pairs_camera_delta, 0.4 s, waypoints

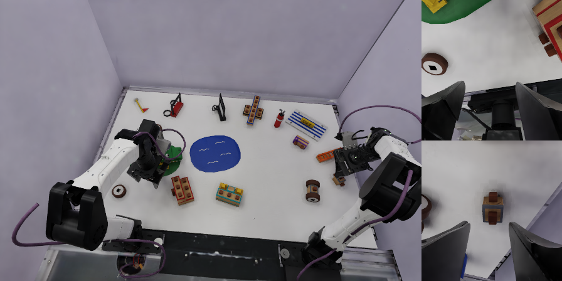R 532 126 911, -11 34 94, 96 -22 19, 51. L -230 147 831, -2 49 87, 93 33 -16, 71. Camera 882, 3 -56 -83

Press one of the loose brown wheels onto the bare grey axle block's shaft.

R: position x=+0 y=+0 z=+0 grip=+1 | L: position x=-112 y=+14 z=+30 rotation rx=+1.6 ry=+2.4 rz=+0.1 grip=+1
